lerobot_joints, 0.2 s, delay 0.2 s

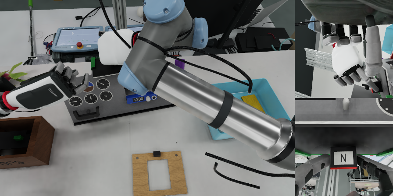R joints 51 -24 70 -205 -116 184, 761 42 234, 56 8 -82, -15 99 -1, 42, tips -6 76 238, -4 139 228, -24 81 150, -42 83 144, -64 89 139. L joints -49 -107 -102 -31 105 177, 645 154 280, 81 -52 -26, -48 -85 22, 33, tips 5 87 231, 2 142 223, 19 91 151, 38 92 152, 53 88 141. Camera 216 -44 794, 53 -4 -85, -6 -100 1
{"right_j1.pos": 51.1, "right_j2.pos": -23.9, "right_j3.pos": 69.6, "right_j4.pos": -205.3, "right_j5.pos": -115.8, "right_j6.pos": 183.6, "right_grip.pos": 41, "right_thumb_x.pos": -6.1, "right_thumb_y.pos": 75.7, "right_thumb_z.pos": 237.6, "right_index_x.pos": -3.8, "right_index_y.pos": 139.3, "right_index_z.pos": 227.5, "right_middle_x.pos": -23.6, "right_middle_y.pos": 80.8, "right_middle_z.pos": 149.6, "right_ring_x.pos": -42.3, "right_ring_y.pos": 83.3, "right_ring_z.pos": 144.2, "right_little_x.pos": -64.3, "right_little_y.pos": 88.5, "right_little_z.pos": 139.1, "left_j1.pos": -49.1, "left_j2.pos": -106.7, "left_j3.pos": -102.3, "left_j4.pos": -30.9, "left_j5.pos": 104.7, "left_j6.pos": 177.4, "left_grip.pos": 35, "left_thumb_x.pos": 5.3, "left_thumb_y.pos": 86.8, "left_thumb_z.pos": 231.5, "left_index_x.pos": 1.6, "left_index_y.pos": 141.9, "left_index_z.pos": 223.4, "left_middle_x.pos": 18.5, "left_middle_y.pos": 91.2, "left_middle_z.pos": 151.4, "left_ring_x.pos": 37.6, "left_ring_y.pos": 91.9, "left_ring_z.pos": 151.8, "left_little_x.pos": 52.7, "left_little_y.pos": 88.3, "left_little_z.pos": 140.5}

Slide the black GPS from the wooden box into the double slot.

{"right_j1.pos": 51.1, "right_j2.pos": -24.0, "right_j3.pos": 69.8, "right_j4.pos": -205.3, "right_j5.pos": -115.9, "right_j6.pos": 183.6, "right_grip.pos": 61, "right_thumb_x.pos": -5.2, "right_thumb_y.pos": 69.1, "right_thumb_z.pos": 238.8, "right_index_x.pos": -3.5, "right_index_y.pos": 142.6, "right_index_z.pos": 228.0, "right_middle_x.pos": -23.6, "right_middle_y.pos": 80.8, "right_middle_z.pos": 149.6, "right_ring_x.pos": -42.3, "right_ring_y.pos": 83.3, "right_ring_z.pos": 144.2, "right_little_x.pos": -64.2, "right_little_y.pos": 88.5, "right_little_z.pos": 139.1, "left_j1.pos": -49.1, "left_j2.pos": -106.7, "left_j3.pos": -102.3, "left_j4.pos": -30.9, "left_j5.pos": 104.7, "left_j6.pos": 177.4, "left_grip.pos": 45, "left_thumb_x.pos": 5.3, "left_thumb_y.pos": 86.8, "left_thumb_z.pos": 231.5, "left_index_x.pos": 1.7, "left_index_y.pos": 141.3, "left_index_z.pos": 223.3, "left_middle_x.pos": 18.5, "left_middle_y.pos": 91.2, "left_middle_z.pos": 151.3, "left_ring_x.pos": 37.5, "left_ring_y.pos": 91.9, "left_ring_z.pos": 151.8, "left_little_x.pos": 52.7, "left_little_y.pos": 88.3, "left_little_z.pos": 140.5}
